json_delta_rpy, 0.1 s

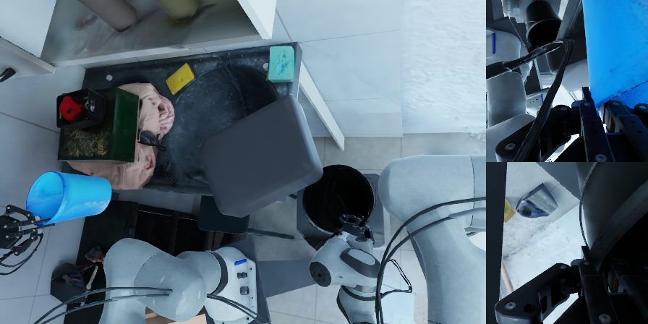R 67 -94 -264, 40 -36 -84, 85 49 19, 13. L 200 604 365, 11 -73 -68, 96 -11 27, 10. Camera -75 -195 950, 36 34 -87, -20 -88 -43

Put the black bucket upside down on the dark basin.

{"right": {"position": {"x": -6.1, "y": -6.1, "z": 14.1}, "rotation": {"roll": -1.9, "pitch": -0.2, "yaw": -0.6}, "grip": 0.00}, "left": {"grip": 0.00}}
